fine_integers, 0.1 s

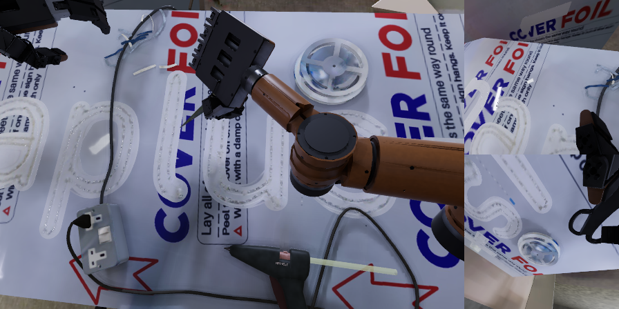R 536 -149 66, 22 -39 -89, -96 -24 -13, 25, tips -91 -76 147, -109 -127 141, -58 -111 139, -37 -90 42, -19 -109 35. L 585 238 136, 14 25 -96, 90 -43 2, 98, tips -94 63 158, -137 165 149, -114 188 147, -37 91 41, -19 109 34. Camera 227 -194 558, 24 9 -97, 8 -99 -7
53631,-14942,6574,22602,-18233,6369,2472,-9119,-7571,14682,-10873,-12668,14102,-5791,-11054,13884,-3746,-9050,4229,-1883,-10907,3463,58454,23763,13637,-25173,-15865,-3876,9835,-9438,6277,15776,-13740,16509,14860,-11445,18766,14689,-3740,9066,4110,-1872,10917,3390

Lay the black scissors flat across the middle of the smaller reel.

56134,-21466,7385,21903,-18789,6318,2177,-9124,-7578,14676,-10909,-12737,14171,-5807,-11080,13897,-3767,-9078,4229,-1897,-10929,3466,58453,23762,13635,-25177,-15865,-3894,9796,-9419,6318,15745,-13725,16494,14867,-11464,18786,14675,-3722,9072,4179,-1886,10938,3391
